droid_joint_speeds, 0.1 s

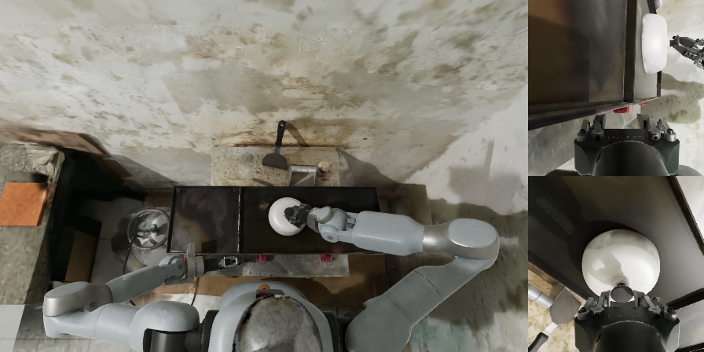R joints 35 38 -101 126 -86 26 -22, 398 -87 151, 35 40 -85, -79 61 -4, 39. L joints 56 -18 45 -105 -108 16 30, 223 77 54, 16 -92 -37, 1 -37 93, 54. Camera 74 30 1326, 38 -1 -93, 1 -100 2

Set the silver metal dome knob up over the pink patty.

[-0.03, -0.02, -0.03, 0.04, -0.08, -0.03, -0.08, 0.41, 0.00, 0.00, 0.00, 0.00, 0.00, 0.00, 0.00, 0.47]
